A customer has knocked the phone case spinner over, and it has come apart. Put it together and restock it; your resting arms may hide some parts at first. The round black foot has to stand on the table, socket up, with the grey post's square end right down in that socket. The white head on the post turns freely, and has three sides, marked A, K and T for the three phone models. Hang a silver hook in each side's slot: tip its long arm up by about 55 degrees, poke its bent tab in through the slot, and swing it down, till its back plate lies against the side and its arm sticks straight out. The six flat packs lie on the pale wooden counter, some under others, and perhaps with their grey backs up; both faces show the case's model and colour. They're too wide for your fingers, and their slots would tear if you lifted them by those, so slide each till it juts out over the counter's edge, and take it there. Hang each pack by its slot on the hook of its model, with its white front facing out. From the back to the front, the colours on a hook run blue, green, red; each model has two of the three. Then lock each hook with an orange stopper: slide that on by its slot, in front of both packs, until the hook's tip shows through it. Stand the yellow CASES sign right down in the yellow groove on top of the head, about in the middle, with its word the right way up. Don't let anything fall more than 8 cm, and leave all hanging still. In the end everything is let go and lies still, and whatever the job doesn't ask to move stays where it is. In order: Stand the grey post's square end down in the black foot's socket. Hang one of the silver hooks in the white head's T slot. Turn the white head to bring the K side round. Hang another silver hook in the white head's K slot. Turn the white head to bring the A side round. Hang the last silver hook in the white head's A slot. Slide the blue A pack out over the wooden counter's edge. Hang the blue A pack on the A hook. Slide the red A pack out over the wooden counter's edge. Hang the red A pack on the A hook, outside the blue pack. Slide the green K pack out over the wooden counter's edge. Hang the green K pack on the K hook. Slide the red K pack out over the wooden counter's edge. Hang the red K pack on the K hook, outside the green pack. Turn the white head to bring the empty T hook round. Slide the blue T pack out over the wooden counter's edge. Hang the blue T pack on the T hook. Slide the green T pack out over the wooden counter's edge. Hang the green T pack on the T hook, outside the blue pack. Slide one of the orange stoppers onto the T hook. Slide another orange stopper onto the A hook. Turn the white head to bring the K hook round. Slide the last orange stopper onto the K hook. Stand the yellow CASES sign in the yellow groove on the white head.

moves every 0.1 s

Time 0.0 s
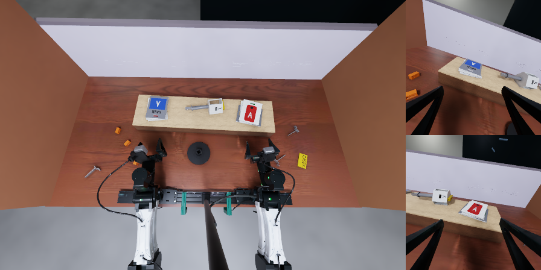C570 R572678305490501599599487510099 L446680305491511599595471512098

R491500510495500500500
R481500519490500501500
R476501527485502501500
R480488530487507501500
R484480531491509502500
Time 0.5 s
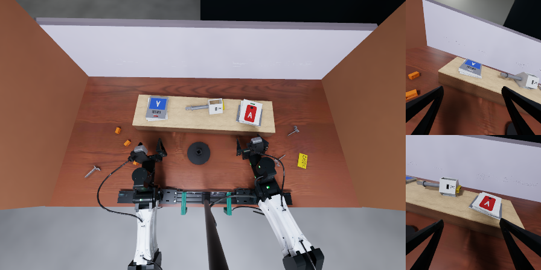C570 R561684312484523596597488519099 L446680305491511599595471512098

R484479533491509503500
R482480534491508503500
R478480534491507504500
R476482534490506504500
R474482534490506504500
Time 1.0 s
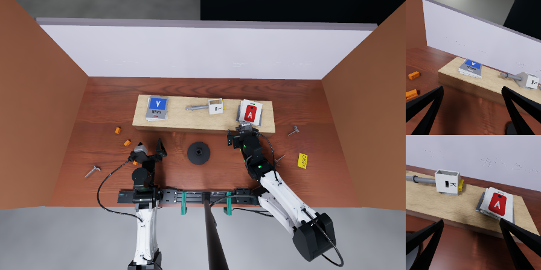C570 R551685324490545589598489517099 L446680305491511599595471512098

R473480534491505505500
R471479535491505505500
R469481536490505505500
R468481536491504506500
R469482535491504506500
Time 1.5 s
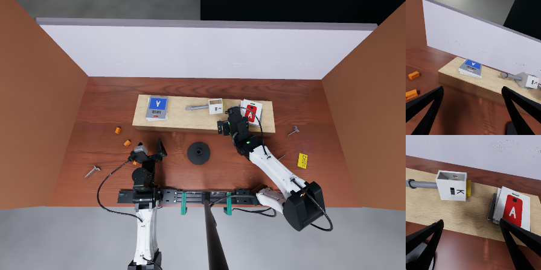C570 R541684336493564577599493515099 L446680305491511599595471512098

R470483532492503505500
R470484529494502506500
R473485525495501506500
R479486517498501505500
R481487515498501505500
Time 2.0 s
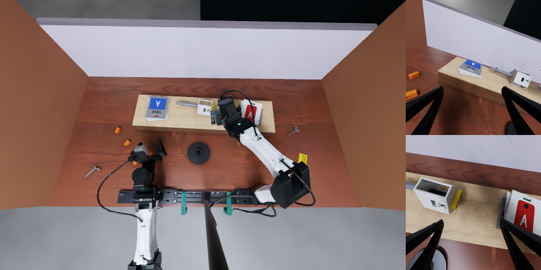C570 R533683345494573568599496513099 L446680305491511599595471512098

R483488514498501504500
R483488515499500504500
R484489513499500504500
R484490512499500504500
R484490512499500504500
